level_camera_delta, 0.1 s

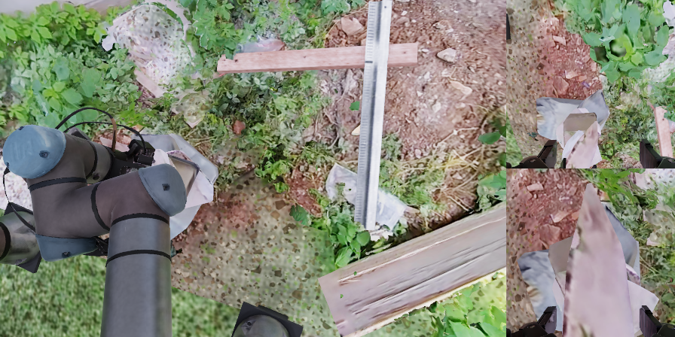R -388 698 40, -2 100 -6, 68 6 73, 87. L -613 518 150, 39 92 -8, 33 -5 94, 87. Camera 955, -17 98 7, 99 17 0

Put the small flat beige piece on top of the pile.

R512440492501500500501 L500500500500500500501
